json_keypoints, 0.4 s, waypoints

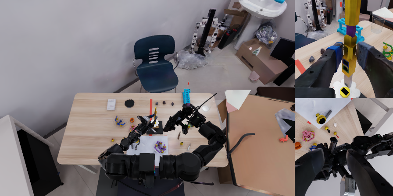R 248 -75 264, -31 60 -73, -75 32 58, 24. L 362 -20 215, 74 -67 -3, -67 -74 0, 16. Camera -139 9 1249, 53 2 -85, 1 -100 -2
{"right": {"points": [285.2, -147.7, 352.2, 264.5, -82.1, 251.5, 231.9, -68.2, 276.7]}, "left": {"points": [272.7, 60.5, 219.0, 349.4, -33.4, 215.0, 373.8, -6.5, 214.9]}}

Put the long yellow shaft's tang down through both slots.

{"right": {"points": [285.4, -148.0, 352.1, 264.9, -82.4, 251.3, 232.0, -68.3, 276.7]}, "left": {"points": [274.8, 62.1, 201.0, 357.4, -25.4, 197.6, 370.8, -10.5, 197.9]}}
